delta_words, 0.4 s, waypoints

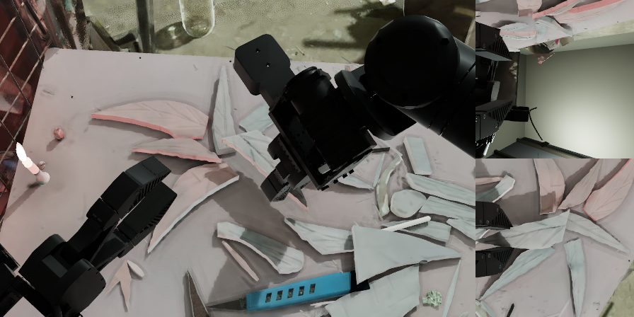R 69 731 313, -9 99 13, 84 1 54, 26. L -86 612 266, 65 2 76, -1 -100 3, 61. Camera 777, 0 90 43, 100 0 0

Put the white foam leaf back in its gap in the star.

R left 1 down 7 near 1 tipaway 0 close 8 L right 0 tipaway 0 open 1
